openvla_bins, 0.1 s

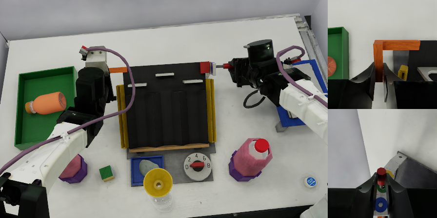R 210 -129 872, 0 -33 95, 5 94 32, 16. L -178 -77 861, -5 -59 80, 100 -7 1, 14. Camera 888, -2 -43 -90

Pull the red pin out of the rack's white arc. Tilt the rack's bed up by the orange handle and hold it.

128 126 127 129 128 128 0 128 128 128 128 128 128 0
